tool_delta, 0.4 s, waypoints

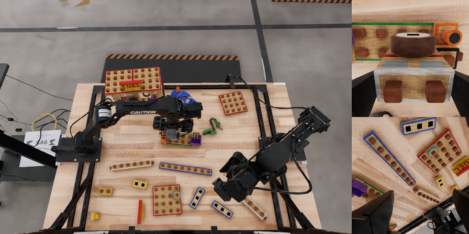R 147 803 124, -50 87 2, -55 -30 -78, 59. L -23 950 370, 1 100 0, -99 1 10, 63. Camera 1050, -1 91 42, 100 1 0

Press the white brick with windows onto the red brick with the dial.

R500500500500500500499 L501502509497501500487
